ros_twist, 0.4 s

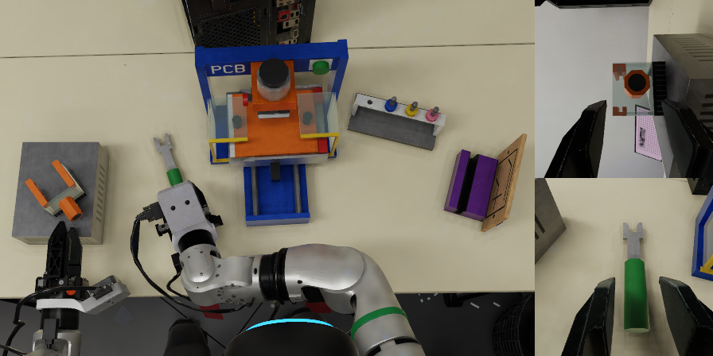R 311 147 43, 83 33 -46, 38 -93 2, 33. L 235 290 101, 100 1 1, 1 0 -100, 41. Camera 70 13 938, 28 0 -96, 0 -100 0

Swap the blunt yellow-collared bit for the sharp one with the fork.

right_twist: {linear: {x: 0.016, y: 0.011, z: -0.056}, angular: {x: 0.01, y: 0.02, z: -0.02}}
right_gripper: {position: 0.034}
left_twist: {linear: {x: 0.000, y: 0.000, z: 0.000}, angular: {x: 0.00, y: 0.00, z: 0.00}}
left_gripper: {position: 0.042}
